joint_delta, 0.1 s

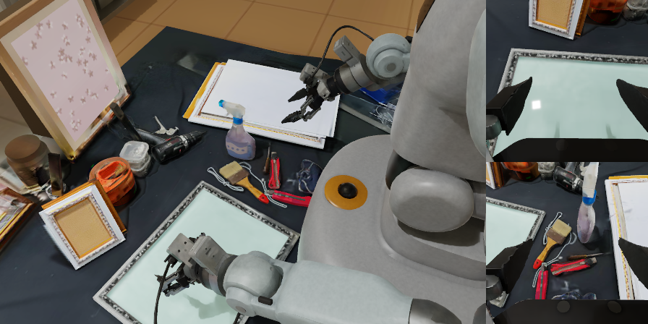R joints -104 73 28 125 17 -31 4, 315 -211 259, 72 12 -69, 11 -99 -6, 92. L joints 78 -73 -27 -89 -14 17 9, 441 243 140, 75 -17 -63, -18 -98 5, 92. Camera 139 528 924, 25 -60 -76, -93 -38 0

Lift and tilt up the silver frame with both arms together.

R625496440466611385589500 L428560504577455533554500
